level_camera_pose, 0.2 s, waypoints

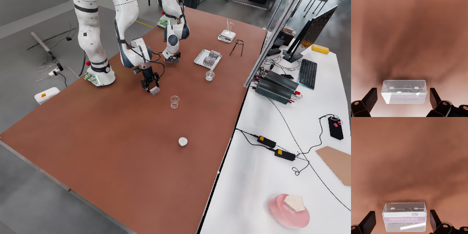R -106 841 859, 28 92 -27, 68 1 73, 86. L 28 845 1286, 2 79 61, -100 -1 4, 86. Camera 860, 6 81 59, 100 -7 0
R473710465528592473568501573086 L507711572502579561400499504086

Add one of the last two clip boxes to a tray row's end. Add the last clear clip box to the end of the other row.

R474711465528592473568501573045 L506710572503580560400500505045
